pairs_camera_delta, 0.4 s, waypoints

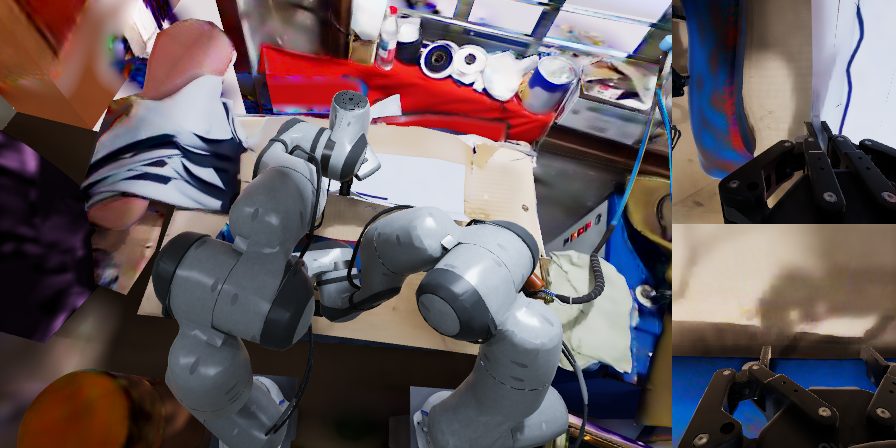R -78 150 1198, 4 15 99, -99 -15 6, 88. L 28 -96 1114, -1 44 90, 12 -89 43, 9. Camera 1163, 1 -44 -90

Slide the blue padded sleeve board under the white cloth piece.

R: position x=+24 y=-44 z=+21 rotation rx=+2.5 ry=+2.4 rz=+3.1 | L: position x=-6 y=-16 z=-35 rotation rx=+0.0 ry=-0.3 rz=+0.7 grip=-9
